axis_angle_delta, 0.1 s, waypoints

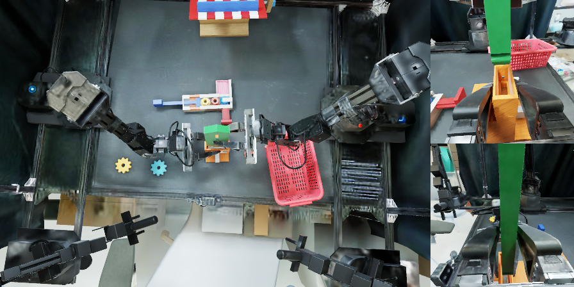R -145 -14 213, -8 100 -1, 100 8 1, 17. L -147 -15 87, 9 -100 -4, -100 -9 0, 28. Camera -311 -21 1048, 18 1 -98, 6 -100 0

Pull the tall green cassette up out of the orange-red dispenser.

right position: -0.2 0.1 0.3; rotation: 0.78 0.60 0.18 0.6; gripper: 0.6
left position: -0.2 -0.5 1.8; rotation: -1.00 0.08 -0.03 2.0; gripper: 1.6
